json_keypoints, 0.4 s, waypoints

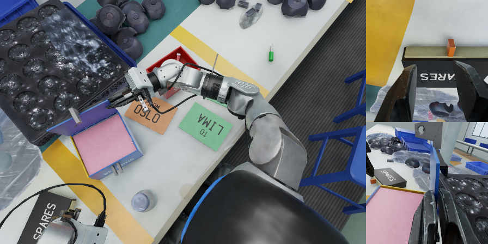R 367 -58 176, 42 91 1, 89 -42 19, 3. L 299 222 70, 32 10 -94, -32 95 -1, 34. Camera 102 10 690, 18 -25 -95, -82 -57 0
{"right": {"points": [316.5, -167.1, 174.8, 357.1, -53.7, 173.5, 377.4, -63.2, 177.8]}, "left": {"points": [260.8, 209.3, 183.1, 290.4, 247.0, 69.8, 307.8, 196.1, 70.2]}}

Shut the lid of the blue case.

{"right": {"points": [297.5, -158.8, 168.7, 340.3, -46.3, 165.1, 356.7, -54.0, 173.6]}, "left": {"points": [261.1, 209.5, 183.3, 290.7, 247.3, 70.1, 308.1, 196.2, 70.5]}}
